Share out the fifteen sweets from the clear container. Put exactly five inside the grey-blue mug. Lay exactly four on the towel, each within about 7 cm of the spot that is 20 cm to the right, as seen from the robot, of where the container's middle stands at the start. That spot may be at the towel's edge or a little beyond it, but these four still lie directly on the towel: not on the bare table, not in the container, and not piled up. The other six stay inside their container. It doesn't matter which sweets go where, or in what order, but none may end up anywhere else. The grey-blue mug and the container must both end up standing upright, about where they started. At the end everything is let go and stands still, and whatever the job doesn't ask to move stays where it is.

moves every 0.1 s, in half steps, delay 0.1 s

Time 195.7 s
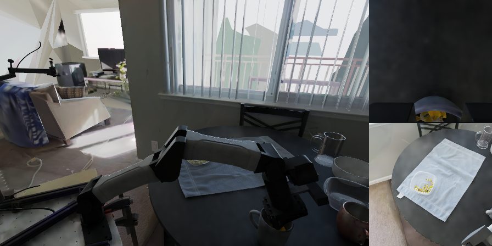C523 R569629353541591497494499400011

R506498502
R506500500
hold
hold
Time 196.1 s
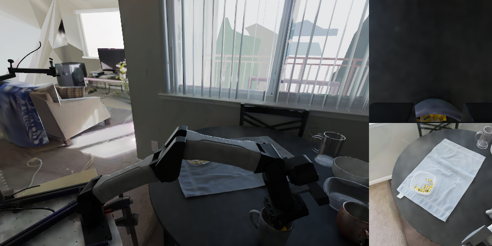C523 R570629353542591497494499400011

hold
R500500500500500500514
R500500500500500500509
hold
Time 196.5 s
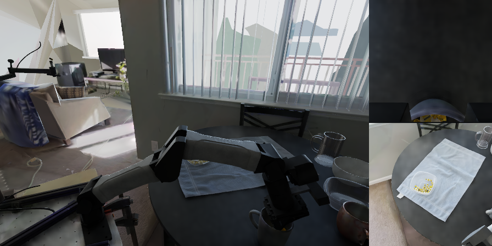C523 R570629353542591497494499400020

hold
hold
hold
hold
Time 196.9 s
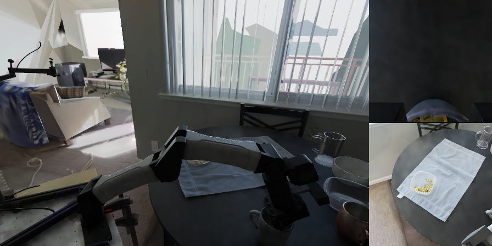C523 R570629353542591497494499400019

hold
R506452498498500492500
R512404499499500482500
R514356499497500472500
R512314499498500464500
R508324498498500466500
R504352498497500472500
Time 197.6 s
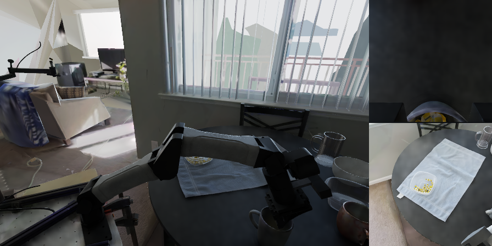C523 R572621352547588497494499400019

R497370522499500476500
R492382542499498480500
R488404567501498486500
R483418591501498490500
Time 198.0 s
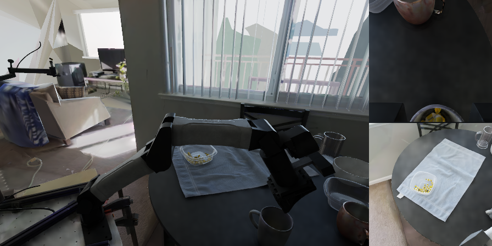C523 R573608354555583497495500400019

R479432601500498494506
R473440597500500496506
R465446586498502498500
R464450576498504500500
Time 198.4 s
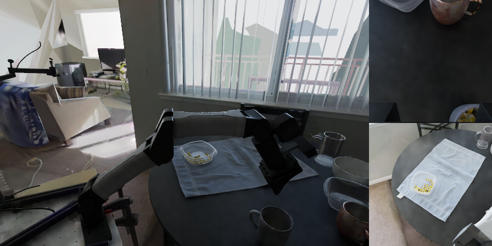C523 R573607372556583501500501400026

R458456574498504502500
R454460576498504502500
R452462576498504504500
R448466575496502504500
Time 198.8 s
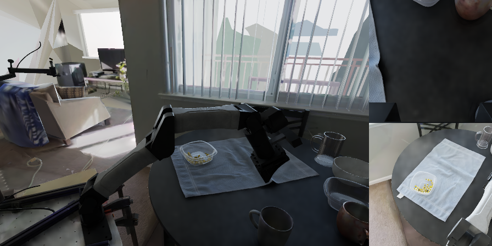C523 R570608385554584501502500400026

R448464575
R446468573496502504500
R444468571496504504500
R446464569496504502500
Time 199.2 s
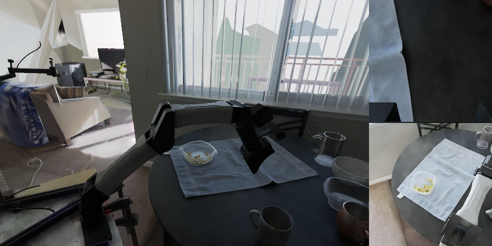C523 R564610400551586502504499400026

R444468567496504502500
R443470565494502502500
R441474565494502502500
R437478563494502504500
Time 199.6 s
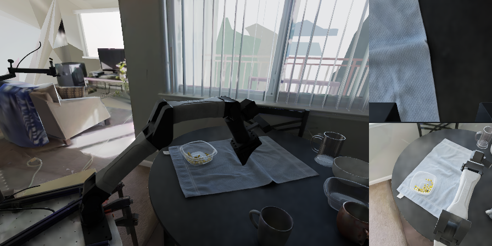C523 R558610413550586502507498400026

R435482561492502504500
R431486556492502504500
R429488554492504504500
R427490552492504504500
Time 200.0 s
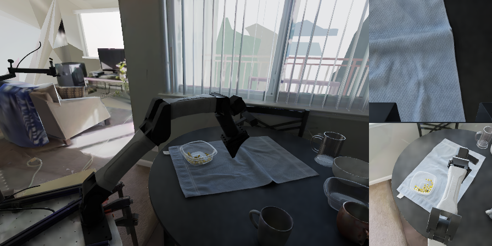C523 R550612426550587502509496401026

R429484552492502502500
R429484550490502501500
R425486548490502501500
R423488546490502501500
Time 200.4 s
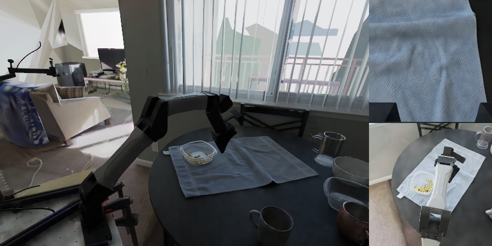C523 R541613438549587501512494401026

R424490544490502499500
R424494542488502499500
R420498538488502501500
R420496536488500499500
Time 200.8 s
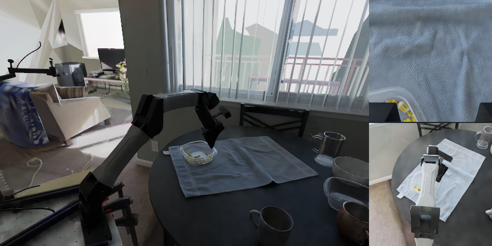C523 R530614449550587500515492401026

R420500534488500499500
R418502530488500499500
R416502528486500499500
R417502526486500497500
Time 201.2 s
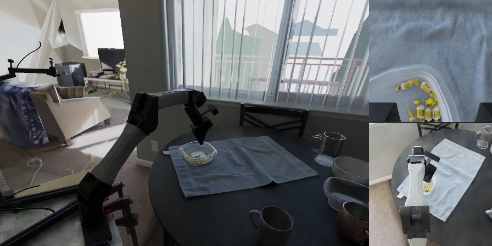C523 R520615458551586500518490402026

R441498509488502497500
R448500505488504497500
R452502497488504497500
R452504497488504497500
